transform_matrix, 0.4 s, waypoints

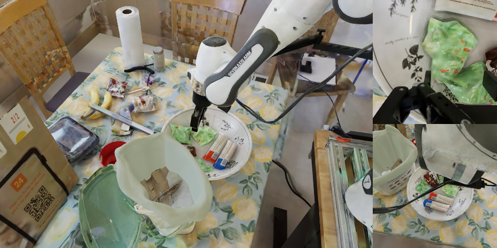R 543 -231 79, 9 8 -99, 15 99 9, 71. Camera 441 465 902, 13 -63 -76, -98 -21 0
matrix: -0.986 0.145 0.085 0.543 0.152 0.985 0.077 -0.231 -0.073 0.089 -0.993 0.079; gripper: 0.071

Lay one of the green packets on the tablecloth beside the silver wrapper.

matrix: -0.914 0.259 0.312 0.546 0.232 0.965 -0.123 -0.231 -0.333 -0.040 -0.942 0.043
